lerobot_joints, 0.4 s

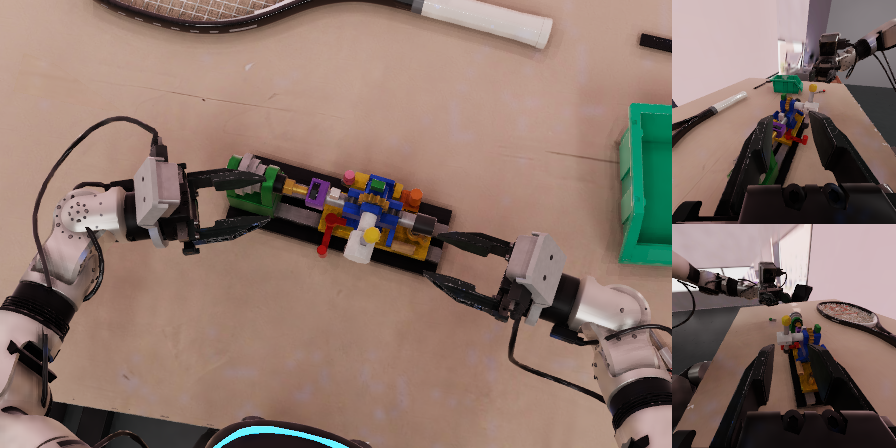R joints -58 -67 80 19 83 -31 60, 295 -78 138, 15 98 -10, 99 -16 -3, 37. L joints -31 57 -29 19 -63 -14 -63, 311 113 145, 35 -94 3, -94 -35 2, 38. Camera 81 -19 936, 27 6 -96, 22 -98 0
{"right_j1.pos": -57.9, "right_j2.pos": -66.6, "right_j3.pos": 80.3, "right_j4.pos": 18.9, "right_j5.pos": 83.4, "right_j6.pos": -30.8, "right_j7.pos": 60.3, "right_grip.pos": 45, "left_j1.pos": -30.7, "left_j2.pos": 57.1, "left_j3.pos": -29.2, "left_j4.pos": 18.8, "left_j5.pos": -62.5, "left_j6.pos": -14.1, "left_j7.pos": -62.7, "left_grip.pos": 47}

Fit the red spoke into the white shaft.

{"right_j1.pos": -56.5, "right_j2.pos": -78.4, "right_j3.pos": 83.0, "right_j4.pos": 14.4, "right_j5.pos": 82.8, "right_j6.pos": -26.1, "right_j7.pos": 59.2, "right_grip.pos": 46, "left_j1.pos": -30.7, "left_j2.pos": 57.1, "left_j3.pos": -29.2, "left_j4.pos": 18.8, "left_j5.pos": -62.5, "left_j6.pos": -14.1, "left_j7.pos": -62.7, "left_grip.pos": 48}
